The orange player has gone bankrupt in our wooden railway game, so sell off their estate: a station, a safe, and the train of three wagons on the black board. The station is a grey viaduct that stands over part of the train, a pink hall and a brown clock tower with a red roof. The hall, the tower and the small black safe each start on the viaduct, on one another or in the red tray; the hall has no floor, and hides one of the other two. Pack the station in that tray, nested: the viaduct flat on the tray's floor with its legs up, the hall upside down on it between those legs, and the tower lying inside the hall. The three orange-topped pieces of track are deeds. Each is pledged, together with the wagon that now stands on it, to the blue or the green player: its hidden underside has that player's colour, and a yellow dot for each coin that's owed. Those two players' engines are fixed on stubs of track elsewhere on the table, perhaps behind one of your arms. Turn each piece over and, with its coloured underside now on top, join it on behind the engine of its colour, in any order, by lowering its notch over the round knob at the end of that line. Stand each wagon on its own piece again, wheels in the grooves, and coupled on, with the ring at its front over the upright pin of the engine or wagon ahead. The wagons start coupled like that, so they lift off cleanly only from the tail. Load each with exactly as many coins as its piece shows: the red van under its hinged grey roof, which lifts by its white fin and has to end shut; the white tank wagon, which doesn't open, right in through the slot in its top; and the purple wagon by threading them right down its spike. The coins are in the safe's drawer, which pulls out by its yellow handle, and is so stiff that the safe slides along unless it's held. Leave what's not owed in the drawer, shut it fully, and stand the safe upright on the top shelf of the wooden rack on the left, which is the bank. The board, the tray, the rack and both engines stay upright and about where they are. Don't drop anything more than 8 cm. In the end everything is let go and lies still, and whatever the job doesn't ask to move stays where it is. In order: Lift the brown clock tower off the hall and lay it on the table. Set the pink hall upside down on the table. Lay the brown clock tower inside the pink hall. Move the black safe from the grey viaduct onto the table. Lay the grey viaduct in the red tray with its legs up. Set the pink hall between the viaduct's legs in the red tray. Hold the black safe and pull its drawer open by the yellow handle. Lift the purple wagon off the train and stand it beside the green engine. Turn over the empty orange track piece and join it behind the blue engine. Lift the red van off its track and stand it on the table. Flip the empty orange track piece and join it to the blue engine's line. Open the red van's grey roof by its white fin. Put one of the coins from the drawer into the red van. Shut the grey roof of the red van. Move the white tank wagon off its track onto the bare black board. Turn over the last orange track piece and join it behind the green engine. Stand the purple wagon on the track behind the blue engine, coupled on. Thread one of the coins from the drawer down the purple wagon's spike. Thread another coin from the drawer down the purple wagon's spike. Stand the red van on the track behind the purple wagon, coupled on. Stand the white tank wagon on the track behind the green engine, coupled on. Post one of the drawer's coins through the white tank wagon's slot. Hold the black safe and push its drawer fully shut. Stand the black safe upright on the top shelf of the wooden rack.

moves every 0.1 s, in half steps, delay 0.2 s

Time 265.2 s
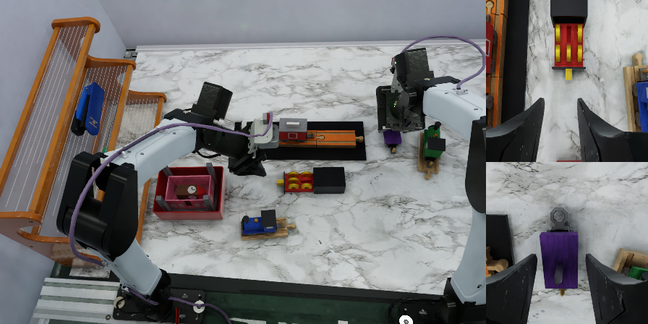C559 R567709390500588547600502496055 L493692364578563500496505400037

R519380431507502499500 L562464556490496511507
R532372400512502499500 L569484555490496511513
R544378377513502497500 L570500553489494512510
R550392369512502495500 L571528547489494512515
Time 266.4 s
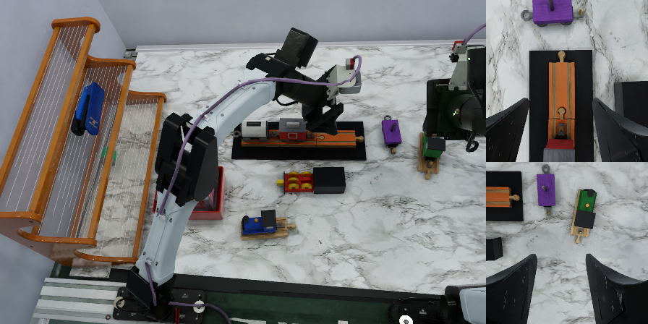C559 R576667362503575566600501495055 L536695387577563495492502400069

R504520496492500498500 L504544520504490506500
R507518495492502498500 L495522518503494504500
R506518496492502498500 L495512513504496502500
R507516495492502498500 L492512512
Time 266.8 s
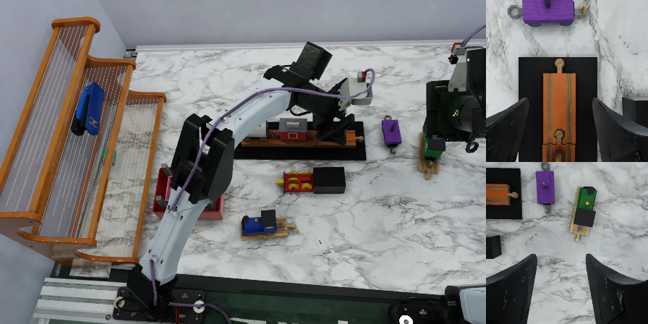C559 R576667361503576565600500496055 L539701387576564495493500400069

R507516495492502498500 L492514512
R505516494494502499500 L492514512
R505516494494502499500 L493514510
R505516494494502499500 L493514510
R506514496494502499500 L493514510
R506512496494502499500 L492514512
R504512496494502499500 L492514512
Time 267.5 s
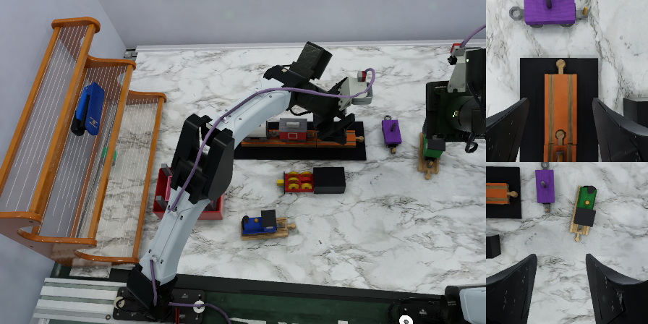C559 R576668361503576565600500496055 L539701387577564495493501400069

R504512496494502499500 L493514510
R504512496494502499500 L494514508
R504512496494502499500 L494514508
R504512496494502499500 L494514508
R504510496494502499500 L494514508
R506510496 L495514506
R506510496494502499500 L494514504
R504510496 L494514504
R504510496 L494514504
R504508496 L494516504
R504508496 L495516502
R504508496 L495514502
R504508496 L495514502
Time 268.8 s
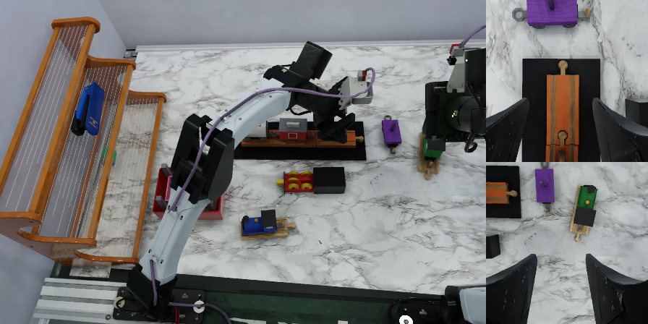C559 R576668362503576564600500496055 L539701387577564496494502400069

R507508495 L495512502
R504508496 L495512502
R504508496 L502528496497500501500
R504508496 L507540495
R504508496 L511548492
R504508496 L510542494496500500500
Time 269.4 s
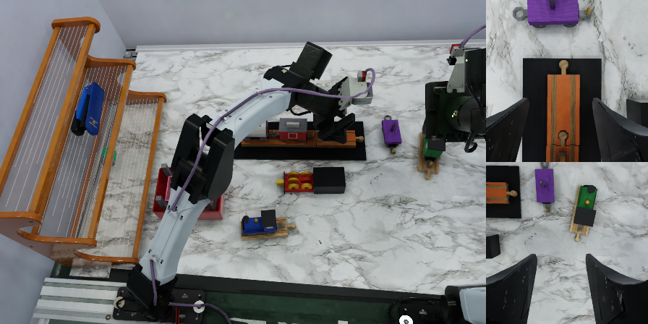C559 R576668362503576564600500496055 L539702387577564497494502400069

R504508496 L512542495
R505508494 L513544493
R505508494 L513546491495500502500
R504508496 L513546488492500503500
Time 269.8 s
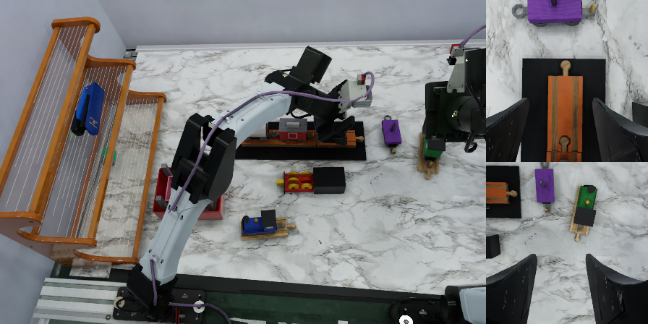C559 R576668362503576564600500496055 L540705388577563497494503400069

R504508496 L513546488492500503500
R504508496 L510542489494500504500
R504508496 L507534490
R504508496 L506526492
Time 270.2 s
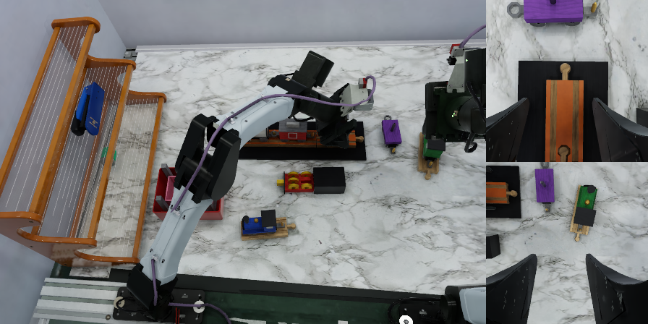C559 R576668362503576564600500496055 L541709388577563497495501400069

R504508496 L504522493
R504504497 L501520494
L501520494
L501520494
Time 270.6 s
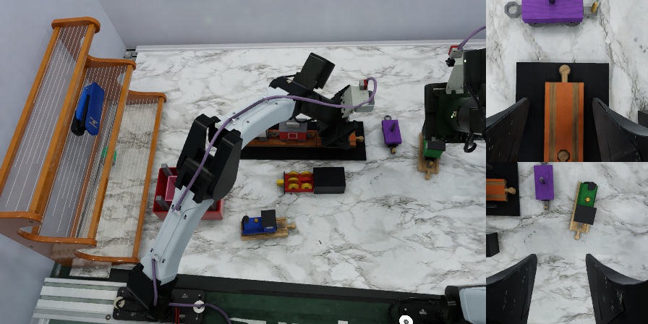C559 R576670361503578563600500496055 L542709388577563497494501400069

L501520494
L501520494
L501520494
L501518494
L501516494
L501514494
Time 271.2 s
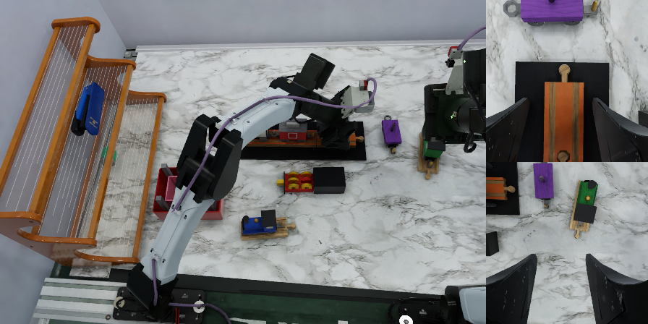C559 R576670361503578562600500496055 L542710388577563496494501400069

L500514496
L500512496
L500510496
L500510496
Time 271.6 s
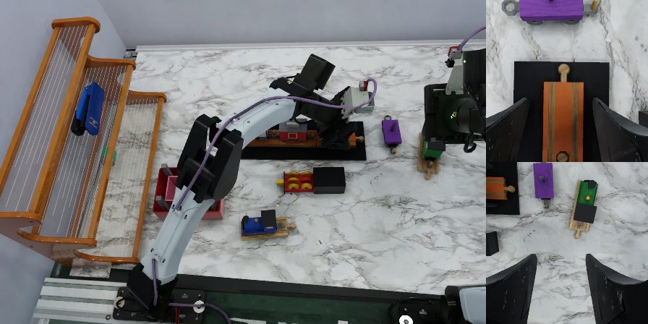C559 R576670361503578562600500496055 L542710387577564496495501400069

L500510496
L500510496
L500510496
L500510496
L500510496
L500510496
L500510496
L502508496
L502504496
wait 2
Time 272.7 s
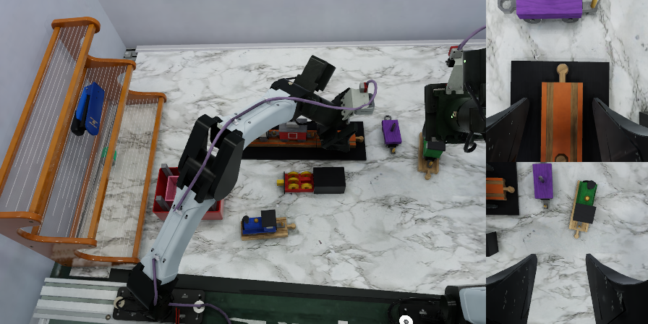C559 R576670361503578563600500496055 L542711387577564496494500400069

hold
L500500500500500500460
L500500500500500500460
L500500500500500500460
L498500499500500500460
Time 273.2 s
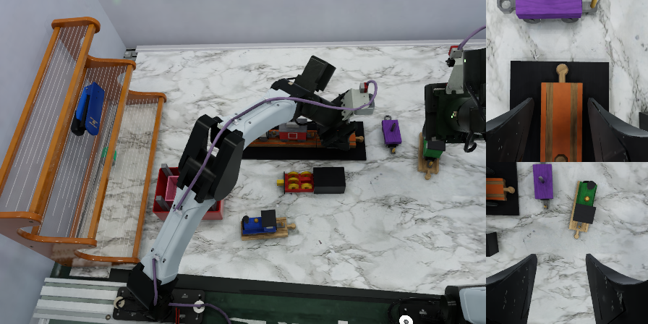C559 R576670361503578563600500496055 L542711387577564496494500400043

L498500499500500500460
L498500499500500500460
R474488516514482503500 L499472502504500500490
R445476533529466508500 L500444504508500502490
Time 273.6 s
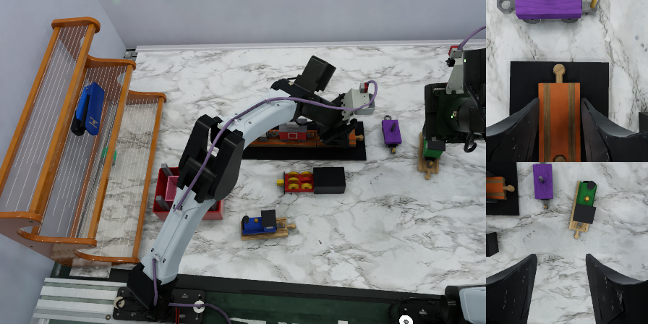C559 R576670361503578563600500496055 L542711387577564496494500400043

R422474548541450507507 L499418502508500502490
R406478553548438506507 L499390502508500502490
R393474547553430502511 L496378503506500501490
R387464546560426501506 L493376501
